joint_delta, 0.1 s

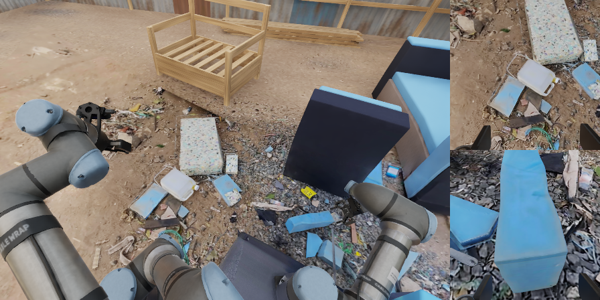R joints -134 -168 -59 -79 120 -150, 447 -738 93, -2 71 -70, 100 7 5, 85. L joints -45 -53 -111 -85 69 42, 374 353 789, 49 -1 -87, -3 -100 0, 88. Camera -112 3 1326, 67 -4 -74, -3 -100 3

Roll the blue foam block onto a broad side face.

R508497474533504487492
